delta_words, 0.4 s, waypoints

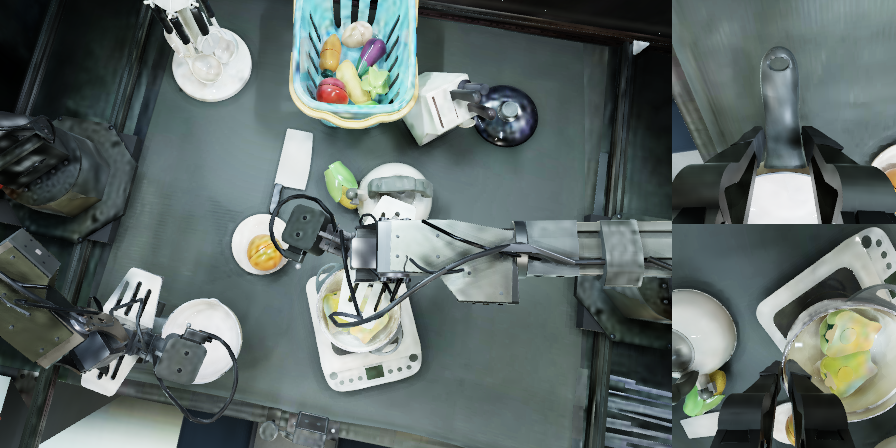R 52 593 39, -2 100 0, -38 -1 -92, 2. L -269 642 -34, 1 100 -1, 34 1 94, 28. Camera 719, 0 99 17, 100 0 0

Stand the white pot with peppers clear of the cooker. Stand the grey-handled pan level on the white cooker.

R right 153 near 34 ccw 9 close 2 L right 120 up 11 away 20 tipaway 0 close 28
